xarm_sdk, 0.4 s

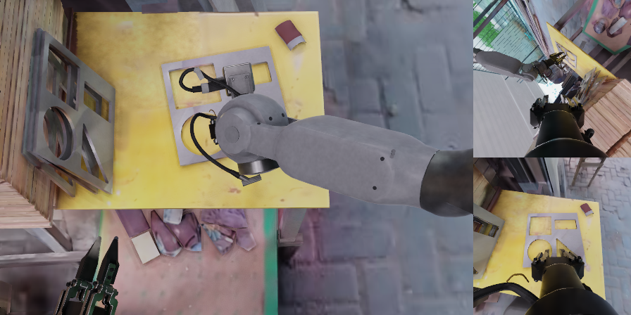R 585 -42 15, 40 8 -91, 16 -99 -2, 33. L 328 135 234, 96 -28 0, 20 67 -71, 40. Camera 134 -30 1069, 35 -2 -94, -4 -100 0
right.set_servo_cartesian([585.1, -42.0, 15.0, -178.9, -23.9, 8.9])
right.set_gripper_position(315)
left.set_servo_cartesian([328.3, 135.2, 234.0, -90.0, 44.7, -106.2])
left.set_gripper_position(387)

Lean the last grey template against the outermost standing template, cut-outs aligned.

right.set_servo_cartesian([585.2, -41.5, 8.7, -178.9, -23.9, 8.9])
right.set_gripper_position(326)
left.set_servo_cartesian([328.4, 135.4, 233.9, -90.0, 44.6, -106.1])
left.set_gripper_position(390)
